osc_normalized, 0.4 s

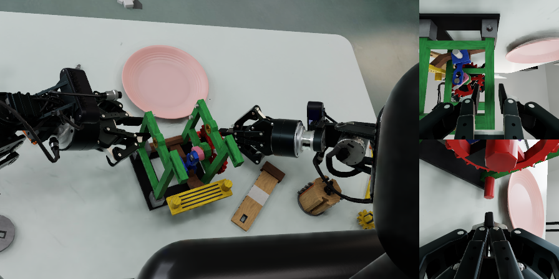R 424 -123 42, 40 73 -56, 63 23 74, 0. L 391 68 121, 22 -84 -49, 97 26 0, 31. Camera 3 203 857, 42 -30 -85, -15 -95 27

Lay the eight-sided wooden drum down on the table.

[0.001, -0.003, -0.003, 0.000, 0.000, 0.000, 1.00, -0.027, 0.093, 0.058, 0.000, 0.000, 0.000, 0.28]
